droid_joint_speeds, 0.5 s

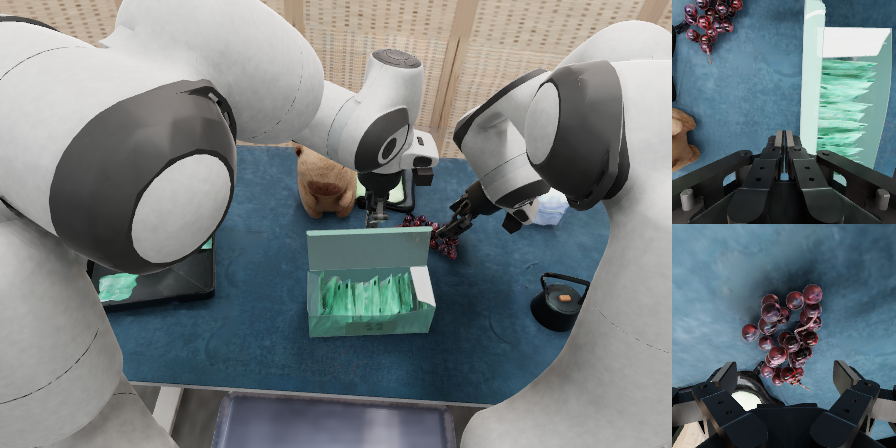R joints 1 21 -5 -129 59 148 18, 559 -232 78, 21 42 -88, -89 45 0, 85. L joints -43 6 9 -127 -1 132 6, 447 -51 193, -1 1 -100, -99 -10 1, 1. Camera -129 15 832, 66 0 -75, 4 -100 3

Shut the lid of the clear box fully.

[0.00, 0.00, 0.00, 0.00, 0.00, 0.00, 0.00, 0.00, -0.07, -0.19, -0.07, -0.28, 0.04, 0.09, -0.16, 1.00]
